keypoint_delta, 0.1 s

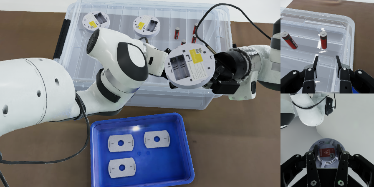R 97 455 305, -76 -46 -47, 56 -10 -82, 46. L 147 708 476, 78 61 12, 15 1 -99, 36. Camera 910, -1 87 50, 100 1 0

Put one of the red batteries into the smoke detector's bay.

R500500500523496467477504533 L507488505508491502504492510
